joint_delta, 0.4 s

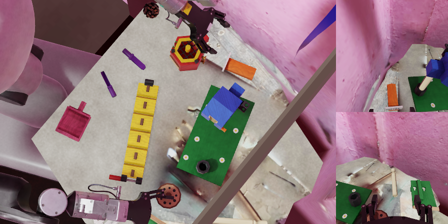R joints -21 12 3 -121 10 25 5, 459 -225 140, 95 17 -27, 17 -98 0, 69. L joints 5 24 5 -124 -40 59 18, 456 219 131, 78 -15 -61, -16 -99 4, 69. Camera 459 -202 1343, -5 17 -98, 96 29 0

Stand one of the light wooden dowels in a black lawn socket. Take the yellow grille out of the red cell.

R623512475553501652498500 L541429520451523528593485
